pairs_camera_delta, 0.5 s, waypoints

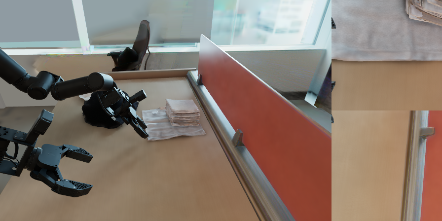R -189 180 599, 79 38 48, 27 48 -83, 108. L -98 106 1069, 55 66 52, 20 50 -84, 69. Camera 687, 0 -86 -51

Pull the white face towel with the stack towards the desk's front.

L: position x=+9 y=+6 z=+5 rotation rx=-0.7 ry=-1.4 rz=+2.8 grip=+1
